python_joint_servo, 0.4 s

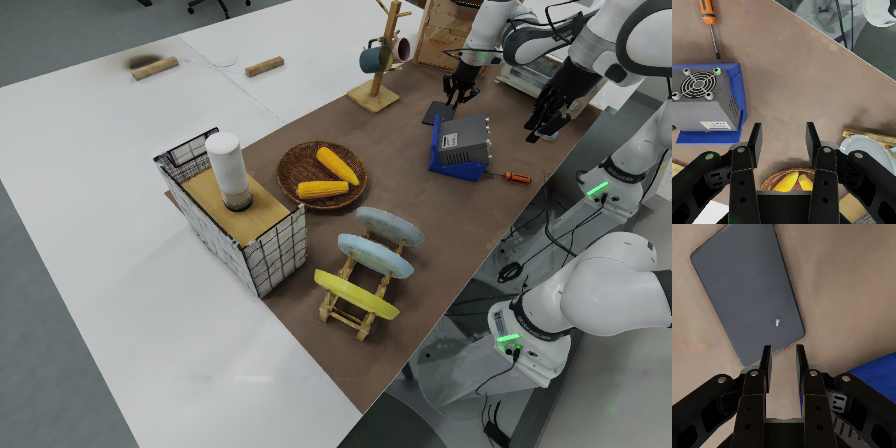R joints 6 26 23 -96 -14 119 125, 592 -78 88, 2 -3 -100, -100 -1 -2, 25. L joints -6 -43 -18 -133 -12 93 134, 298 210 306, 4 1 -100, -48 88 -1, 45. Camera 254 958 743, 34 -44 -83, -72 -69 8
right.servo_j([0.110, 0.463, 0.400, -1.683, -0.239, 2.083, 2.177])
right.gripper.move(0.025)
left.servo_j([-0.102, -0.743, -0.312, -2.320, -0.206, 1.614, 2.341])
left.gripper.move(0.045)

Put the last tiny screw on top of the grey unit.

right.servo_j([0.098, 0.505, 0.392, -1.685, -0.214, 2.127, 2.179])
right.gripper.move(0.024)
